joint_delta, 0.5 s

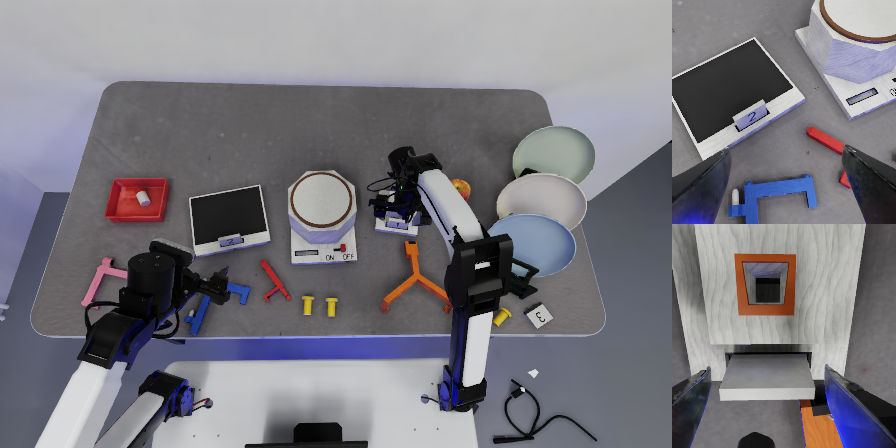R joints 14 124 103 -68 1 22, 411 -204 45, 0 0 -100, -16 -99 0, 68. L joints -18 46 49 -46 2 2, 241 213 209, 66 -25 -71, -35 -94 1, 68. Camera -1 -6 942, 41 -4 -91, -2 -100 3

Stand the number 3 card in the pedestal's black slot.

R392359439432438633502 L500500500500500500501
